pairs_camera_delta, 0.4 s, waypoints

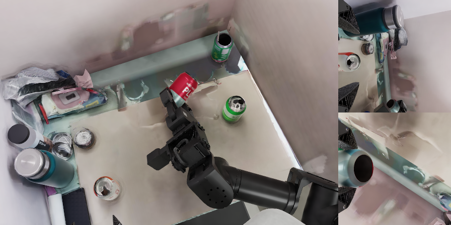R 15 -53 946, -16 -61 78, -65 -52 -55, 62. L -187 258 764, -17 -79 59, 98 -16 8, 92. Camera 1023, 0 -31 -95

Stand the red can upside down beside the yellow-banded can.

R: position x=+19 y=-24 z=+7 rotation rx=+1.4 ry=-17.5 rz=+19.8 grip=-18
